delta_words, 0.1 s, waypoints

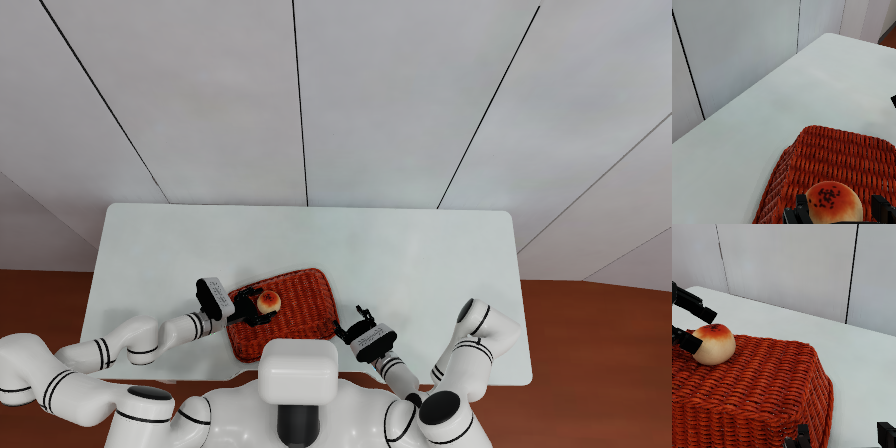R 57 1255 266, -43 60 67, 84 0 54, 62. L -154 1224 296, 63 66 41, 54 -1 -84, 61. Camera 1368, 2 92 38, 100 -2 0

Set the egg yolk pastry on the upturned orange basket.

R right 0 tipaway 0 close 1 L left 26 up 42 near 3 tipaway 0 open 1
